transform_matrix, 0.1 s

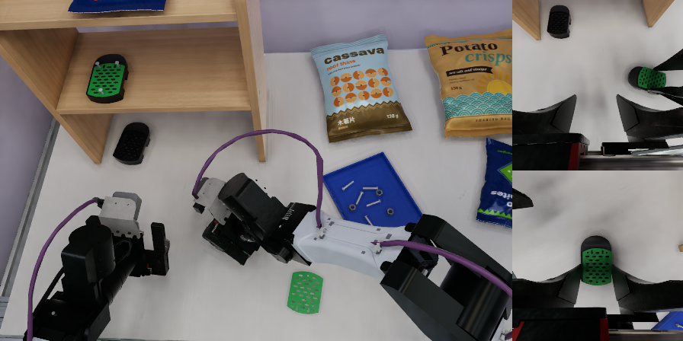R 265 105 37, 28 61 -74, 90 -43 -2, 60. L 234 269 88, 81 -9 -58, -11 -99 0, 82. Camera -14 -12 852, 46 9 -88, 4 -100 -8
right matrix: 0.330 0.900 0.283 0.265 0.658 -0.435 0.614 0.105 0.676 -0.017 -0.736 0.037; gripper: 0.060
left matrix: 0.574 -0.110 0.811 0.234 -0.062 -0.994 -0.091 0.269 0.816 0.002 -0.578 0.088; gripper: 0.082

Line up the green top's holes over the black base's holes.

right matrix: 0.329 0.901 0.282 0.263 0.658 -0.433 0.616 0.107 0.678 -0.017 -0.735 0.037; gripper: 0.019
left matrix: 0.574 -0.110 0.811 0.234 -0.062 -0.994 -0.090 0.269 0.816 0.001 -0.578 0.088
